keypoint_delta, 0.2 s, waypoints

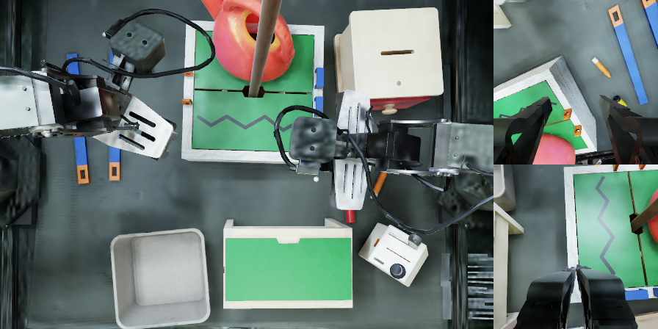R 101 542 35, -52 86 4, 9 1 100, 0. L -135 531 70, 18 98 6, -88 13 45, 57. Camera 701, 3 100 3, 100 -3 0

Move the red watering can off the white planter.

R486489512522513501522512501 L504466521503502485502499506
